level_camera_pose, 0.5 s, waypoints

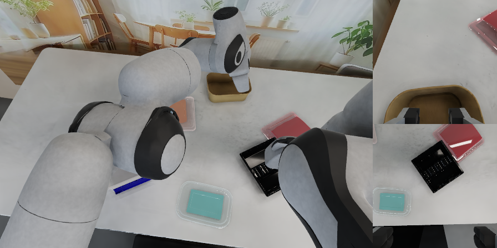R 251 464 152, 0 100 -1, 99 0 -14, 78. L 218 676 587, 38 93 0, -3 1 -100, 27. Camera 768, 1 87 49, 100 -1 0
R563616288500600499599500486078 L555669397538593500497501400027

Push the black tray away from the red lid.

L554669395537593499498500400027
